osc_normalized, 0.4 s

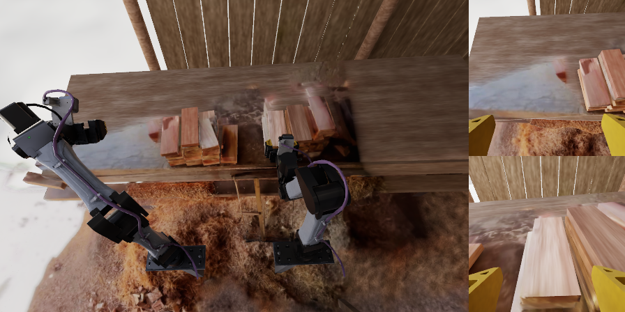R 413 -186 119, 99 -4 -16, -4 -100 0, 76. L 339 463 361, 76 0 -65, 0 -100 0, 93. Camera -129 11 959, 50 -1 -87, -4 -100 -1

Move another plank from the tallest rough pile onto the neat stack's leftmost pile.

[0.043, -0.019, -0.184, 0.000, 0.001, -0.003, -0.62, 0.000, 0.000, 0.000, 0.000, 0.000, 0.000, -1.00]
